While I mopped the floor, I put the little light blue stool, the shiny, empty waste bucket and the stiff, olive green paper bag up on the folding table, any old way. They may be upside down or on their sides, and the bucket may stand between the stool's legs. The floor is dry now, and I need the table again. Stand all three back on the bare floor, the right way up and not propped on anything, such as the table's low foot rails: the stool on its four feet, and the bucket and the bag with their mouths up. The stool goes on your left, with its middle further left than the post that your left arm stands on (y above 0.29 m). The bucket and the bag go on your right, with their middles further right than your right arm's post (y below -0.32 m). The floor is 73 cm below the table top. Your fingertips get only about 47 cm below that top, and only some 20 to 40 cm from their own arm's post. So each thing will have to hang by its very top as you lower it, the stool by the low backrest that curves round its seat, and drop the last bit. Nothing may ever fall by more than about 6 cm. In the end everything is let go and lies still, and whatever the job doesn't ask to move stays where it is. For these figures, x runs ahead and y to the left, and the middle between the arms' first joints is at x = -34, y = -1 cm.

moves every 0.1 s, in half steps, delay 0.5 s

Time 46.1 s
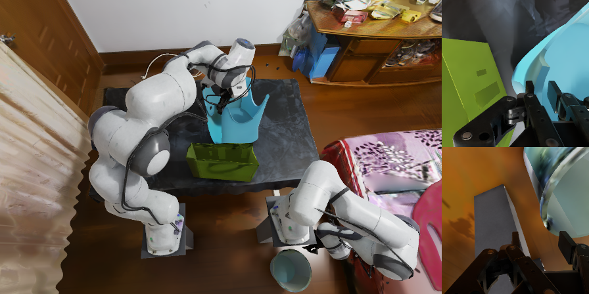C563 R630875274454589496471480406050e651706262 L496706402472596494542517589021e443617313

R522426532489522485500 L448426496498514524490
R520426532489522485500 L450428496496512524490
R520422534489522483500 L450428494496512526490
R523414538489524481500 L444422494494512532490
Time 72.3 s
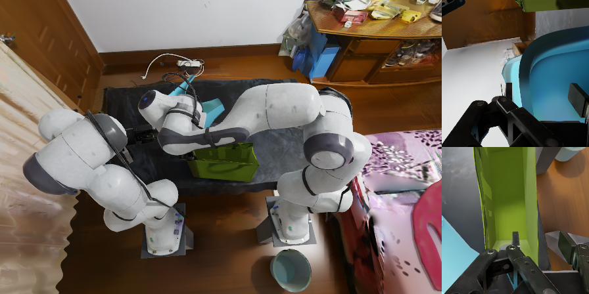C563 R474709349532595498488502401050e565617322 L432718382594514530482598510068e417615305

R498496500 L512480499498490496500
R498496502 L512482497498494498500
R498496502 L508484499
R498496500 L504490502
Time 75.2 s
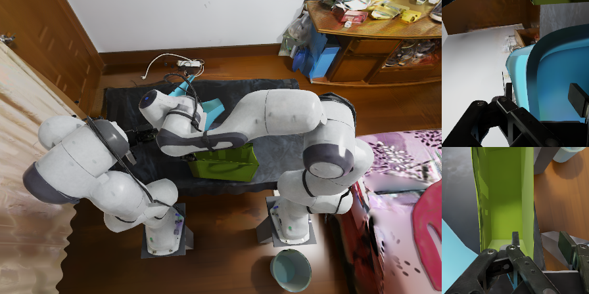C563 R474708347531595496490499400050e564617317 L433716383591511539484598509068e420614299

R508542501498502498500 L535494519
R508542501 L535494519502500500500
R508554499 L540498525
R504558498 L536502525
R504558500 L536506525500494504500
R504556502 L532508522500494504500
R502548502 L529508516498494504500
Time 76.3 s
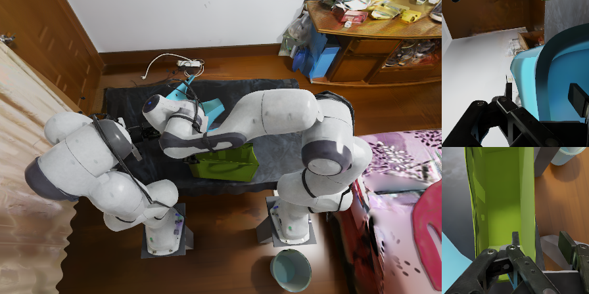C563 R476715347533594494489498401050e564617319 L440714387593510536486598511068e421614300

R498534504 L517508511498494504500
R498532504 L515508509498494504500
R498528504502500502460 L512506507498494502460
R498524504502500502460 L508506505498494502460
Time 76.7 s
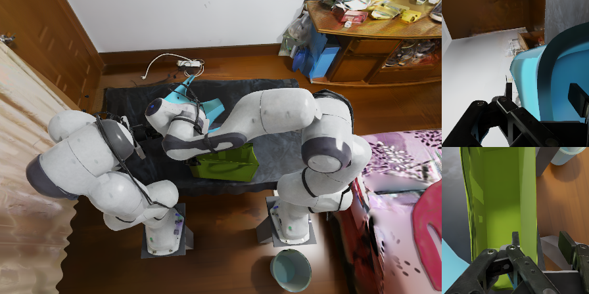C563 R477718347533594494489497401050e564617321 L443715389593510536486598511068e421614301

R496520504502500504460 L506506502498494502460
R496518502502498504467 L504506502498494502460
R496518504504498504483 L504506502498494502461
R500516502502498502490 L506502502500494500472
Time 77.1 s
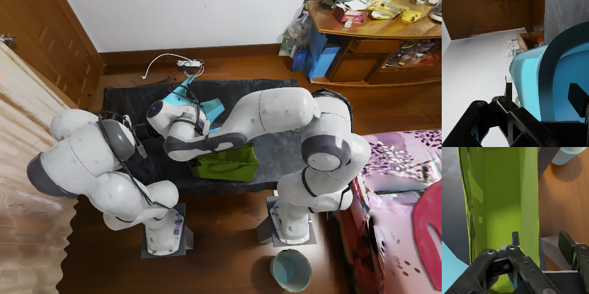C563 R477721347533594494489498401050e564618322 L445715390593510536485598511068e422614301

R502512502 L504496500500496500481
R502512502 L504496500500498500483
R502512502 L502496498500498502483
R502512500 L502496498500498502483
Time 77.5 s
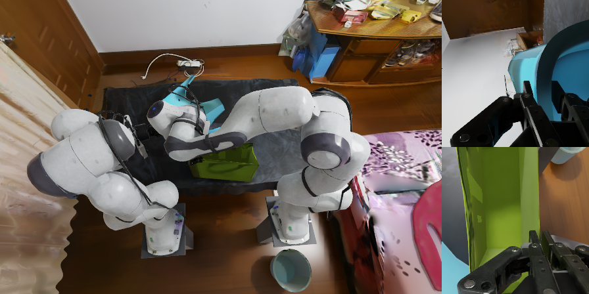C563 R477722347533594494489497401006e564618323 L446716390592511537484598510024e422614301

R502510500 L502496498
R502510500 L500496500
R502510500 L498496500
R502510500 L498496500
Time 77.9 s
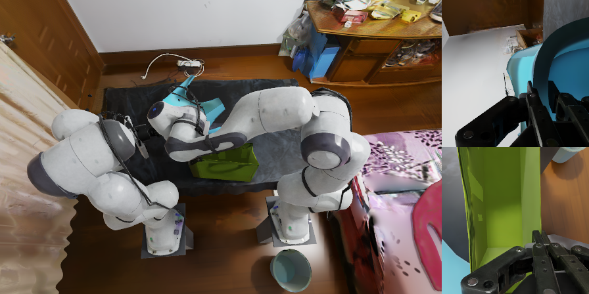C563 R476722347532594494490498401002e564618323 L446716390592510538485598510017e422614301

R502510500 L498496500
R502510500 L498496500
R502510500 L498496500
R502510500 L498496500
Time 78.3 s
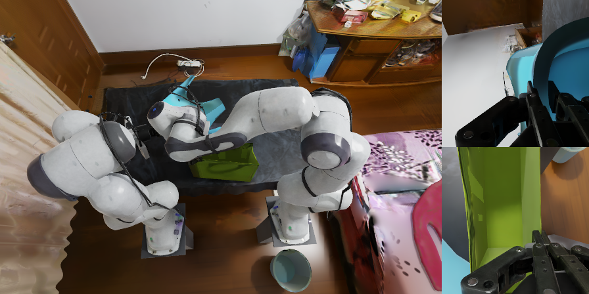C563 R476722347532594495490498401002e564618323 L446716390591511539484598510017e423614300

R502510500 L498496500
R502510500 L498496500
R502510500 L498496500
R502510500 L498496500
R502510500
R502510500
R502510500
R502510500
R515474521500506498498 L473462506502498500490
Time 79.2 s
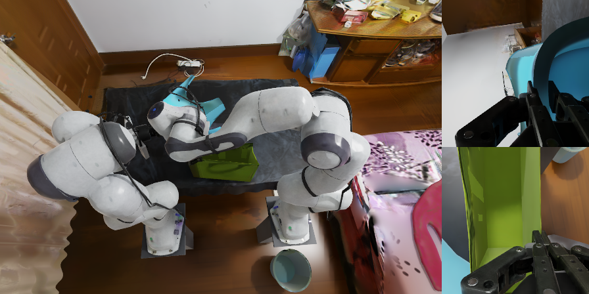C563 R476722347532594495490498401002e564618323 L446716390591512539483598510017e423614300

R529438540498512496498 L449426514504492500490
R546430563496518494498 L424420523506488502490
R559426576495520490498 L406424521508486505490
R561432577495520488498 L400440519508484505490
R545444549495514492498e499496484 L423460514508488503490
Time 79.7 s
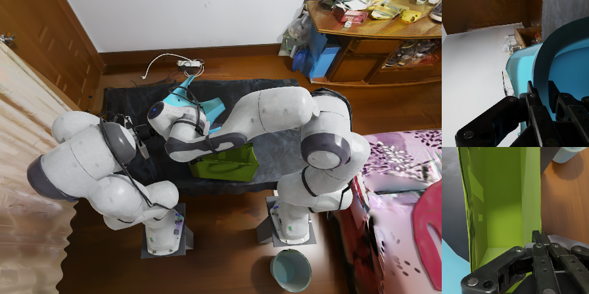C563 R476722347532594495490498401002e564618323 L446716390591512539484598509017e423614299

R545448547493514491498e499498488 L423470510508490503490
R551450550493516491498 L421474508508490503490
R560448556491518489498 L409470507508490503490
R547450544493514491498 L421474506508492501490
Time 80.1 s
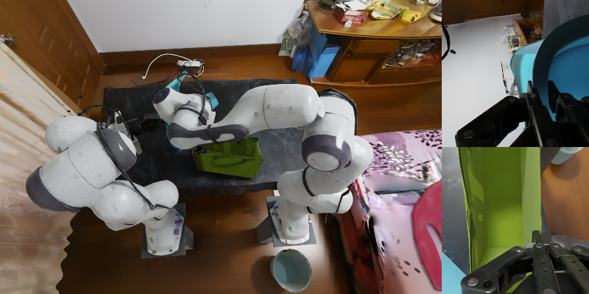C563 R482717356533594491481497402002e566617321 L437707394588513545482598508017e425614293

R549450542492514493498 L418476498506492500490
R553454542492516493498 L414478492506492500490
R565454549493518491498 L407478485504492500490
R555458540492514493498 L421482486506494498490
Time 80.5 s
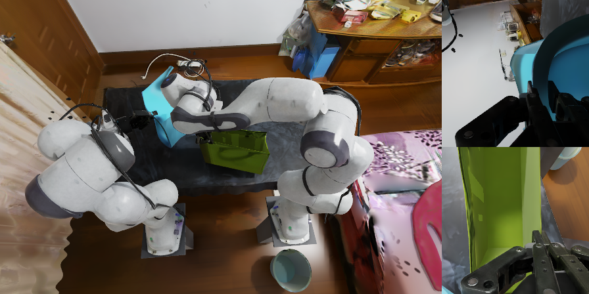C563 R490713366536592486472496404002e567617323 L425703396584513552480598508017e425614291

R559458542494514494498 L419484478504494498490
R563460543495514492498 L418488472504494498490
R573458549495518490498 L410492465502494498490
R561460541495514492498 L424494470
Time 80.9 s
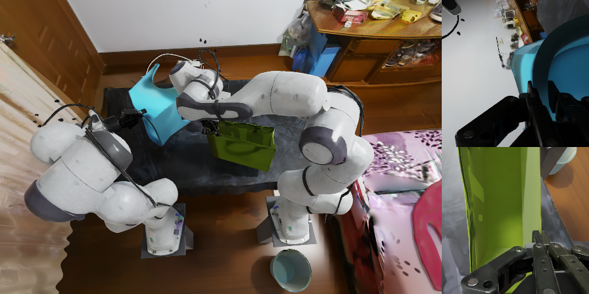C563 R497711373538590481463496407002e568617324 L414700396580515559477597507017e424614290

R563462541494516494498 L422496466502496500490
R565464541494516494498 L421498460500496500490
R577464544495518492498 L413500454498494500490
R564466535494516494498 L427500461
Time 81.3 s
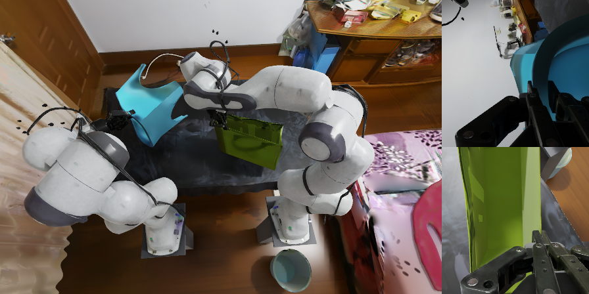C563 R506709380539589476454496411002e569618326 L402698393576515564477597505017e423614289

R566466535494516494498 L425500456500496498490
R570468535495518492498 L425500452498498498490
R577468538495520492498 L420502446498498498490
R562468529494516494498 L431502455498498498490
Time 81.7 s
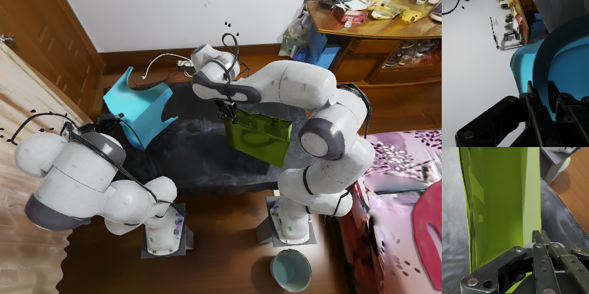C563 R516708387541587472447497415002e571618327 L392697388572516568476597502017e423614287

R566470527492518493498 L427500451498498500490
R570470527493520491498 L428500447496498500490
R580468528493522489498 L422498440494498500490
R567470523494520494498e513504513 L434500449
